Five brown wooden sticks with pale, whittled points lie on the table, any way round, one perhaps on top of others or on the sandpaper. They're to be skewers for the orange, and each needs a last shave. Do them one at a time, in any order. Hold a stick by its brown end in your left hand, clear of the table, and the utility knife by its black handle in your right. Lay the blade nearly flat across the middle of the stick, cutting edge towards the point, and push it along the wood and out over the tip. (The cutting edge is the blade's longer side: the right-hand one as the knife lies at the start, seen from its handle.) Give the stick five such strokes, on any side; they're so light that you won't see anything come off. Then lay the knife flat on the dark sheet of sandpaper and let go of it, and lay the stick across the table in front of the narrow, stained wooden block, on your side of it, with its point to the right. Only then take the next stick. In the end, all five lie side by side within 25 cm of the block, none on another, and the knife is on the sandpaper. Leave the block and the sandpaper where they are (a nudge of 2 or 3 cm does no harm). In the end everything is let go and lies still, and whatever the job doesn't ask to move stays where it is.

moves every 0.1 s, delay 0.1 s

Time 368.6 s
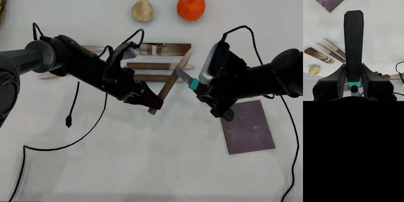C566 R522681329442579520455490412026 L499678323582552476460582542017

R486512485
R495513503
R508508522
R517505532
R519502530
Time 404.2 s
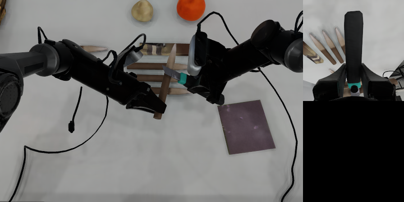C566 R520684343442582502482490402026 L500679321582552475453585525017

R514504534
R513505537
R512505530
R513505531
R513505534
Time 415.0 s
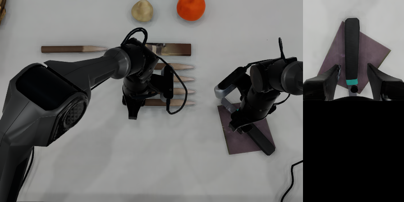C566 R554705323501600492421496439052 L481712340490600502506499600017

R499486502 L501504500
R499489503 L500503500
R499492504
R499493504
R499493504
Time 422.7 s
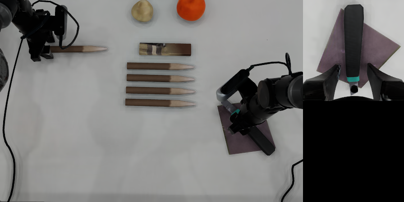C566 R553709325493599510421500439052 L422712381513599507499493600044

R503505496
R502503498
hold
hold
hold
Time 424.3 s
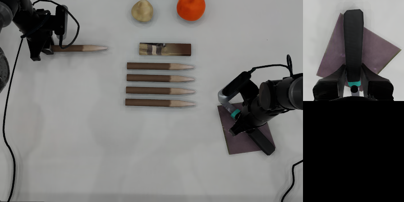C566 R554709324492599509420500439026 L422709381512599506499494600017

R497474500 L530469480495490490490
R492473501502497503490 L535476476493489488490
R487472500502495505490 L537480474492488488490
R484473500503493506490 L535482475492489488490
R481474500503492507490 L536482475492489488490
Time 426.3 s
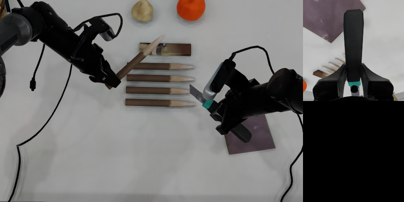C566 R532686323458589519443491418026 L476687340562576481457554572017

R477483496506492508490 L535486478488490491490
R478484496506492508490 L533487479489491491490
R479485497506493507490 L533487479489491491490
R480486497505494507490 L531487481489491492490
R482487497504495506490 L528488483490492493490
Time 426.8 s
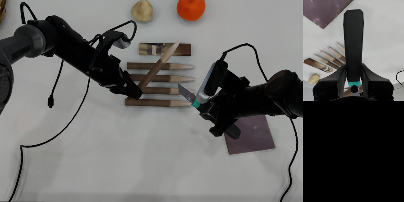C566 R525683323450584521451492413026 L489683330572566476455569557017

R485488498504496505490 L522489487492494494490
R487491498503496504490 L518491489494495495490
R488493499503496503490 L515492491495495495490
R489495499502497503490 L513492492496496496490
R490496499502497503490 L511492494496496497490
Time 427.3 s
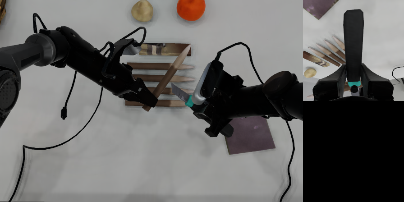C566 R522682323446581522454494412026 L496681325577559474456577547017

R491497500501498502490 L509493495497497497490
R493498499 L506494497498498498490
R494499501 L503495498
R496499505 L502495499
R496499507 L502495499
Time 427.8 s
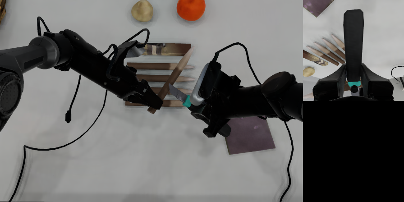C566 R521683323445581522455493411026 L498680324578557474457579544017

R495497507 L501496499
R495495507 L501495500
R495494506 L501496500
R496493505 L501498500
R496493504
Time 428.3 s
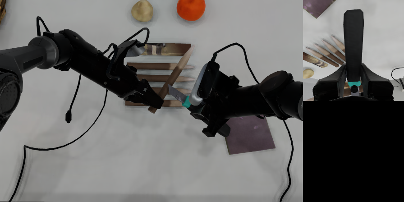C566 R521684324446581521455493411026 L499679324578557475457579544017

R496493504
R496494503
R497495501
R498497500
R499498499
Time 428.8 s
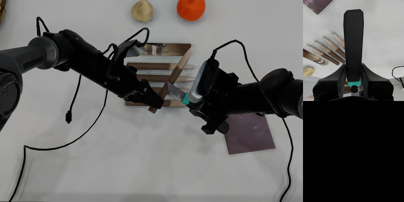C566 R520683325445580522456494411026 L499679324578557475457579544017

hold
hold
hold
R498504508497499502490
R496509515494499503490
R504508525495499503490
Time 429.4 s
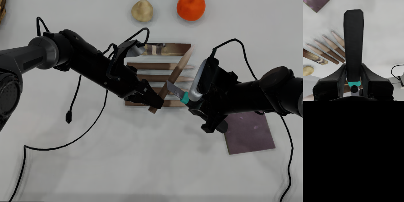C566 R519683327442579520456491411026 L499679324578557475457579544017

R514506530496499501490
R521502533
R523503535
R523504535 L500499498
R522505534 L500499498
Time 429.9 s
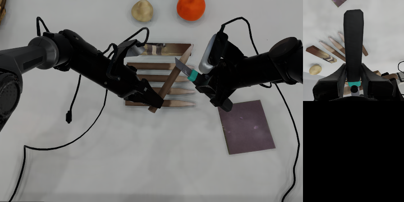C566 R526682342440578518457488410026 L499679325578557476456579543017

R522506535 L500499498
R522506535 L500498499
R521506535
R515498510
R508488485
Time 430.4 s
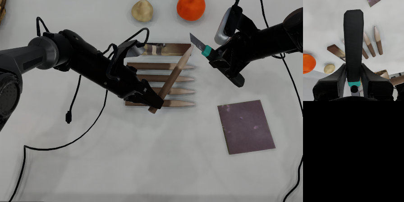C566 R535682357440578518457488411026 L499679324578557475457579544017

R495490466
R486494458
R482501459
R478505461
R477507463
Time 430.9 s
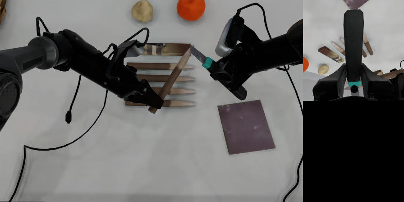C566 R531679342441579516457485411026 L499679324578557475457579544017

R477508465
R476510465
R476511465
R476511467
R486512485
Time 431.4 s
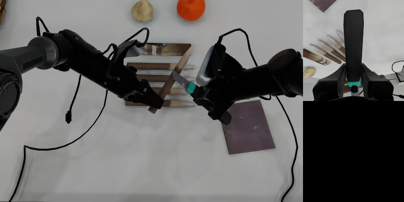C566 R521682328441579516457486411026 L499679324578557475457579544017

R495513503
R508509522
R517506533
R518503530
R520503529
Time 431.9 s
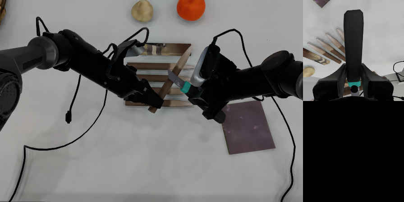C566 R522683335440578518457488410026 L499679324578557475456579543017

R520504530
R517504525
R519506528
R519507530
R515506524
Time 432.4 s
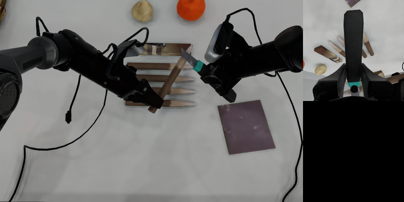C566 R529683348440578518457488410026 L499679324578557475456579543017

R516506525
R517506527
R513496508
R509487485
R496489466
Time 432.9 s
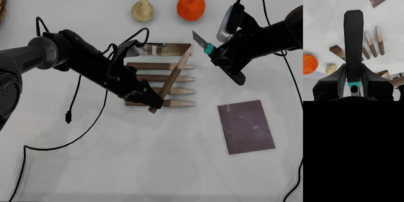C566 R535681355441578518457487411026 L499679324578557475457579544017

R487494458
R483501460
R478505462
R476507463
R477508464
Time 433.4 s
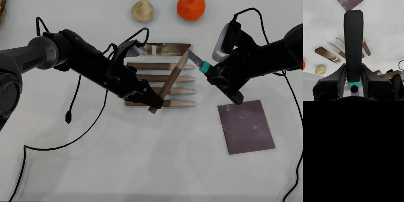C566 R529680339441579516457485411026 L499679324578557475457579544017

R476509465
R476511465
R476512467
R485513485
R494514504
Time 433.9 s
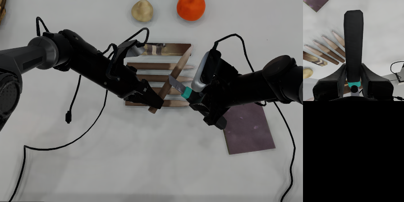C566 R518683326440579516458486410026 L499679324578557475457579544017

R508509522
R517506533
R518503530
R520503529
R520504529
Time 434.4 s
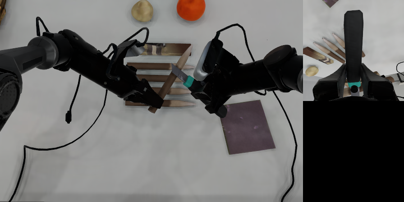C566 R523683338440578518457488410026 L499679324578557475456579543017

R517504525
R518506528
R519506530
R515506524
R516506525
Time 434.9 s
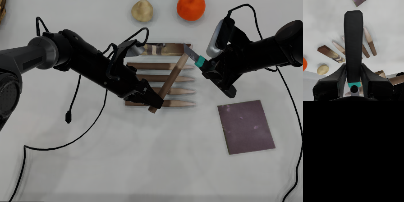C566 R530683351440578518457488411026 L499679324578557475457579543017

R517506527
R513496507
R510487485
R497489466
R487494458
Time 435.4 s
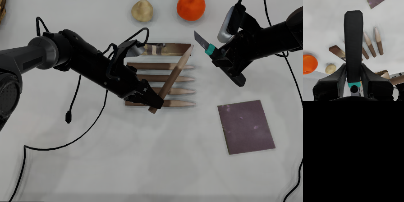C566 R535680353441579518457487411026 L499679324578557475457579544017

R483500459
R478504461
R477506463
R477508465
R476510465
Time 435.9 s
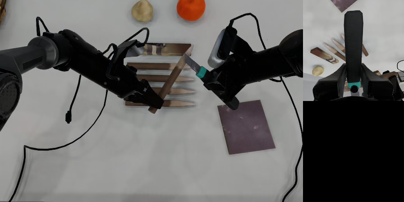C566 R527680336441579516457485411026 L499679324578557475457579544017

R475511465
R476512467
R485514485
R494515504
R507510522
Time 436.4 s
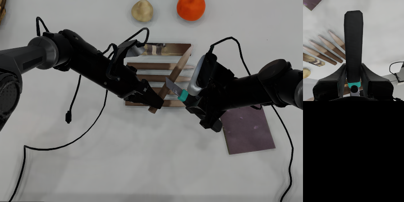C566 R518684327440578516458486410026 L499679324578557475457579544017

R517506533
R518503530
R520503530
R520504529
R517504525
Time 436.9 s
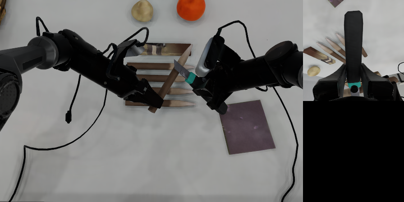C566 R524684341440578518458488410026 L499679324578557475456579543017

R519506528
R519506530
R515506524
R516506525
R516506527
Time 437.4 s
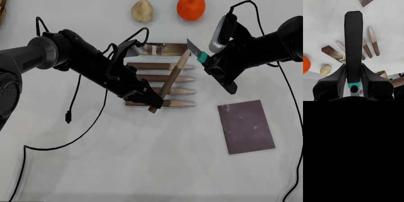C566 R531684353440578518457488410026 L499679324578557475457579543017

R513496507
R510486484
R497488466
R487493458
R483500459
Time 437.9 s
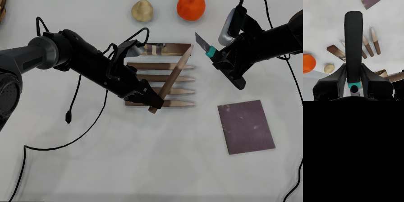C566 R534680349441579517457486411026 L499679324578557475457579544017

R478505461
R477507463
R477508465
R476510465
R476511465
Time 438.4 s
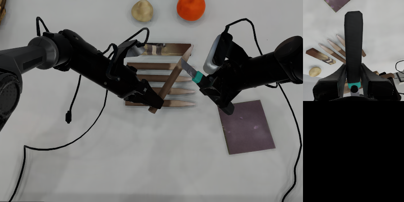C566 R524681334441579516457486411026 L499679324578557475457579544017

R477512467
R485514486
R493516504
R507511522
R516507533
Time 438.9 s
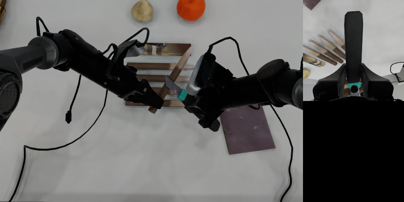C566 R518685329440578516458486410026 L499679324578557475457579543017

R518503530
R520503530
R520504529
R517504525
R517505525
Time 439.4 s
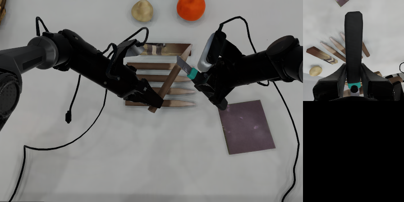C566 R526684343440578518457488410026 L498679324578557475456579543017

R515506524
R514506522
R511507516
R509507512
R508506510
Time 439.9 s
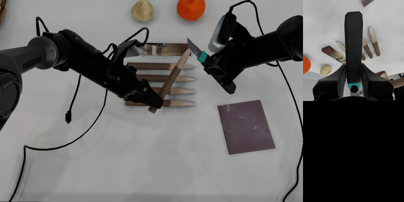C566 R531684353440578518457488410026 L499679324578557475457579543017

R507506509
R507506508
R506507506
R505506506
R505506506
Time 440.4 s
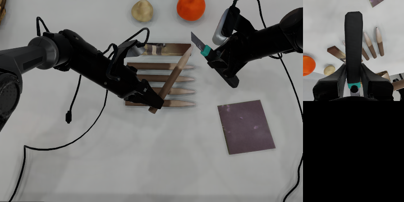C566 R533685357440578517457487410026 L499679324578557475457579544017

R505505506
R504505503
R503505500
R502505499
R501505499
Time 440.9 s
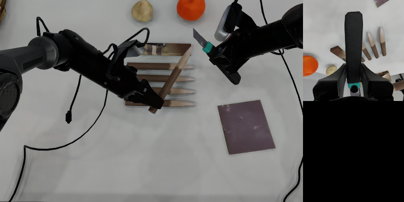C566 R534685358440578517457487410026 L499679324578557475457579544017

R501505499
R501505499
R501504499
R501502499
hold
hold
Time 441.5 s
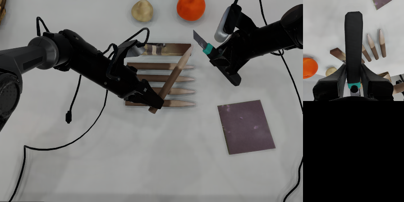C566 R534686358441579516457487411026 L499679324578557475457579544017

hold
R503503494498502497490 L498503501503501501490
R507507489496504495490 L497505501506502503490
R512512479492506491490 L495509502511505506490
R516515473490508487490 L493513502515507508490
R519517468489510485490 L492515502517509509490
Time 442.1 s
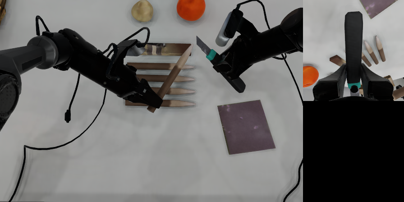C566 R538689353448585512451482415026 L497680325575562477456573552017

R520517466489511484490 L492516502518510510490
R520518466490511483490 L491517501517511511490
R520518467491511483490 L491517501517512511490
R520519467491511483490 L491518501517512511490
R521520467492512483490 L491517501517513512490
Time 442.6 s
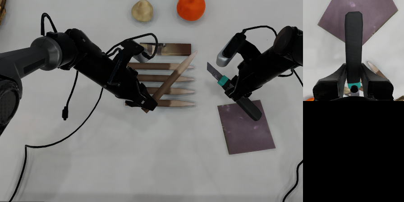C566 R546696338470595502435480427026 L494686327564575483457553573017

R520521468493512483490 L490517501516513512490
R519521469494511483490 L490517502515513512490
R516519475496509486490 L490517502515513512490
R513518480497507488490 L490517502515514512490
R508516487499504492490 L490517502515515512490
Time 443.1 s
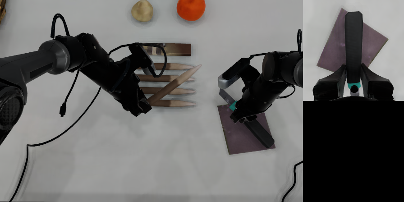C566 R553704326490599494421489440026 L490692328549586490466530589017

R505517491499502495490 L490517503514515513490
R502518494 L490518503513515513490
R500518495 L490518503513515513490
R500513496 L490520503512515514490
R499508496 L490522503512514514490
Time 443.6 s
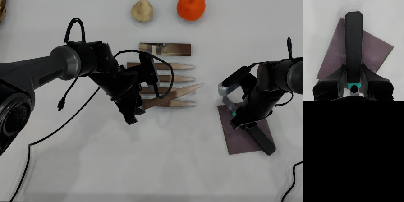C566 R554709324494600493419491442026 L486697330533594497483509598017

R499505496501499499528 L490525502510514514490
R499504497501499499528 L490526502509514514490
R499504496500499499522 L491529502508513513490
R499504496 L491531502507513513490
R500497497 L494531501505509508490
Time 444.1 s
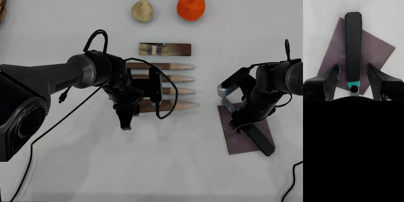C566 R554710324495600493419492442052 L482705331516599505503495600017

R500491498 L496529500503505505490
R500489499 L499524499501502502490
R500485499 L500516498
R499485499 L500511498
R499485500 L500507498
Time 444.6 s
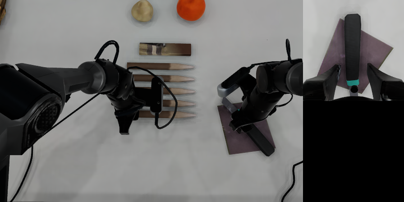C566 R554707323495600494419492442052 L481711332513599506506493600017

R499486500 L500506498
R499486501 L500506498
R499486502 L500506498
R499486503 L500505498
R499489504 L499504498
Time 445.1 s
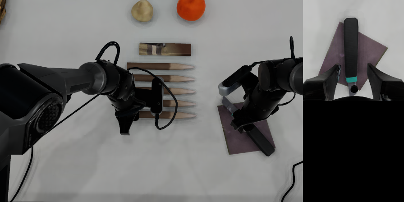C566 R554704322496600492419492442052 L481713332513599506507493599017

R499491504 L499502499
R499493504
R499494504
R499494504
R499494504
R499495503
R499497502
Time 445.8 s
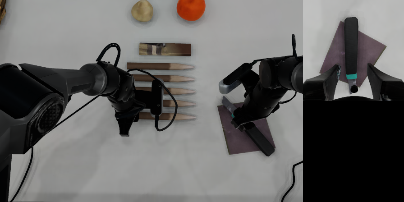C566 R554702323495600493419492442052 L481713331513599506507493599017

hold
hold
hold
L500500500500500500514
L500500500500500500512
L500500500500500500510
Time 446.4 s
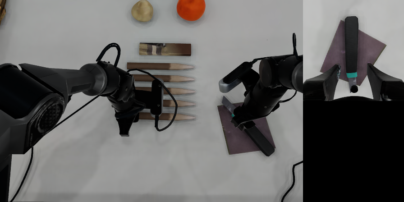C566 R554702323495600493419492442052 L481713331513599506507493599028

hold
hold
hold
R501494498501500500508 L500491500
R502489496502500500508 L500481500
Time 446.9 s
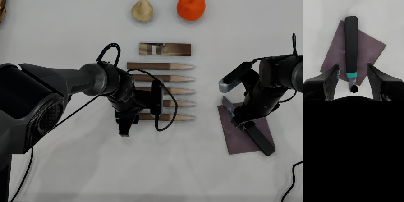C566 R554701324495600494419493442056 L481713331513599506507493599028

R504480492504500500500 L500464497
R506476486504500499500 L500450495
R508473479507500498500 L500442488500500500532
R510472475509500497500 L500440482500500500532
R510484476509501497500 L500453477499500500518
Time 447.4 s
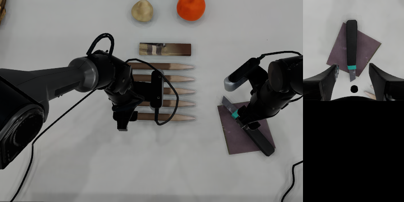C566 R556689319497600504419499441059 L481695330513599508507491599058

R508496482507501498500 L499469474
R506504488506501498500 L498482475
R505505491505500499500 L498487479
R503505494504500499500 L499490485
R502505495504500500500 L499494489
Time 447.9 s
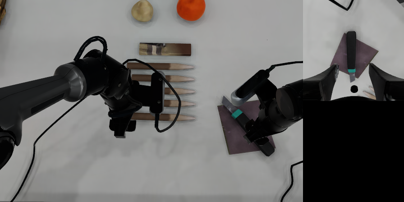C566 R558688313500599512419507442059 L481687321513599507507492599060

R502506495503500500500 L499498490
R502506495 L499501490
R502506496502500500500 L500501491
R502506496503500500500 L501501493
R502506495 L502500495
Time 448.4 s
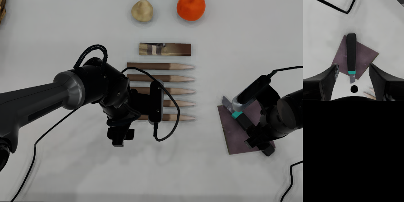C566 R559689312500599515419509442059 L480688317511599505507494600060

R501504496 L502499497
R501503498 L502497499
R500503499 L502496501
R500503499 L502495501
R500503499 L502495501
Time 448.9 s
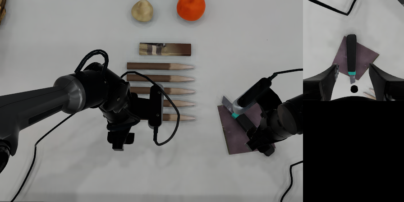C566 R559690311500599516419510442059 L480689316512599505507494600060

R500502498 L501496501
R500502498 L501498501
hold
hold
hold
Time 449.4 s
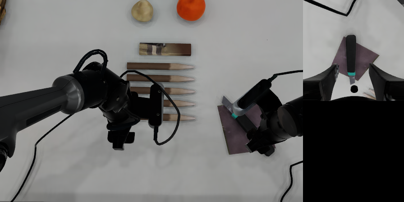C566 R559690311500599516419510442059 L480688316512599506507493599060

hold
hold
hold
hold
hold
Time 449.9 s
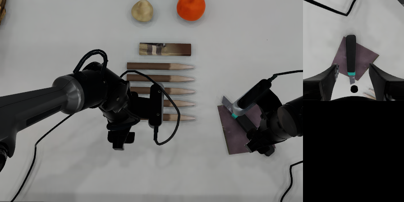C566 R559690311500599517419510442059 L481688316512599506507493599060

hold
hold
hold
hold
hold
